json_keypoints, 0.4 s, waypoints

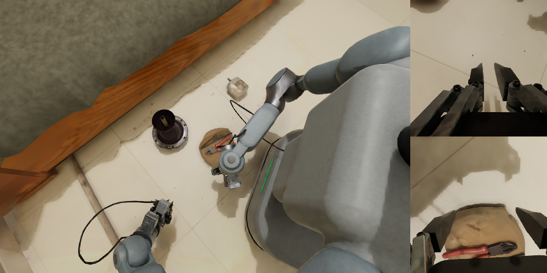R 209 34 85, 1 -1 -100, 82 57 0, 84. L 379 265 159, 0 -50 -86, -100 0 0, 17. Camera 252 174 1056, 11 -27 -96, -92 -40 0
{"right": {"points": [207.9, 35.1, 205.2, 166.1, 4.7, 85.1, 251.6, 63.8, 85.3]}, "left": {"points": [379.7, 325.4, 263.2, 360.8, 265.3, 159.4, 397.7, 265.1, 159.4]}}

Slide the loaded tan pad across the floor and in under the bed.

{"right": {"points": [209.0, 35.3, 204.7, 167.0, 4.6, 84.5, 253.4, 64.5, 84.9]}, "left": {"points": [380.1, 331.5, 263.4, 361.1, 271.6, 159.5, 399.2, 271.7, 159.4]}}
